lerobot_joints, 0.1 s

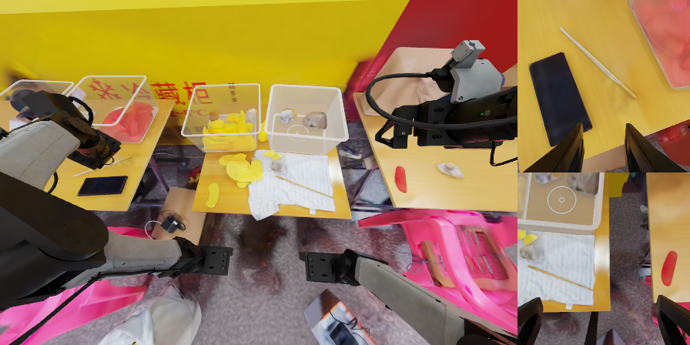R joints -12 76 98 -84 -6 -12, 269 -272 268, 49 -1 -87, 1 -100 1, 98. L joints 40 95 74 -33 -21 -24, 288 552 122, 19 64 -75, 95 -31 -3, 37. Camera 57 10 509, 44 6 -90, 5 -100 -4
{"right_j1.pos": -12.1, "right_j2.pos": 75.7, "right_j3.pos": 98.2, "right_j4.pos": -84.2, "right_j5.pos": -5.5, "right_j6.pos": -11.5, "right_grip.pos": 100, "left_j1.pos": 40.1, "left_j2.pos": 94.6, "left_j3.pos": 73.8, "left_j4.pos": -33.0, "left_j5.pos": -21.4, "left_j6.pos": -24.3, "left_grip.pos": 37}

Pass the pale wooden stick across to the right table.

{"right_j1.pos": -12.1, "right_j2.pos": 75.7, "right_j3.pos": 98.2, "right_j4.pos": -84.2, "right_j5.pos": -5.5, "right_j6.pos": -11.5, "right_grip.pos": 100, "left_j1.pos": 38.3, "left_j2.pos": 104.2, "left_j3.pos": 80.8, "left_j4.pos": -30.8, "left_j5.pos": -31.5, "left_j6.pos": -35.3, "left_grip.pos": 36}
